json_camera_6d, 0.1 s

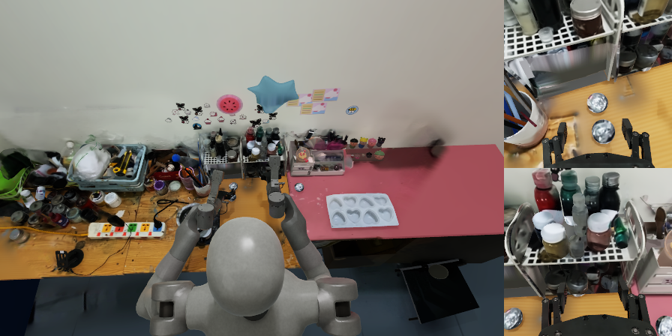R 82 7 1190, -4 -52 86, 100 -6 1, 64. L -128 100 1217, 18 -33 93, 98 15 -13, 70. Camera 1191, -3 -56 -83
{"right": {"position": [0.082, 0.007, 1.190], "rotation": [-0.049, -0.854, -0.518, 0.998, -0.060, 0.005], "gripper": 0.064}, "left": {"position": [-0.128, 0.100, 1.217], "rotation": [0.096, -0.931, -0.353, 0.980, 0.151, -0.131], "gripper": 0.070}}

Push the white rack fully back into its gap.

{"right": {"position": [0.086, 0.016, 1.173], "rotation": [-0.049, -0.854, -0.518, 0.998, -0.060, 0.004], "gripper": 0.070}, "left": {"position": [-0.128, 0.100, 1.217], "rotation": [0.096, -0.931, -0.352, 0.980, 0.151, -0.132], "gripper": 0.070}}
